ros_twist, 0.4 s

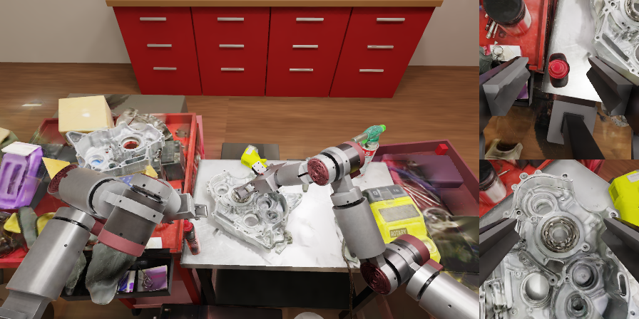R 521 55 145, 47 44 -77, 70 -72 1, 77. L 368 219 183, 37 7 -93, 19 -98 1, 58. Camera -7 45 857, 66 4 -75, 4 -100 -1

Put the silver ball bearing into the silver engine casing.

finished: true
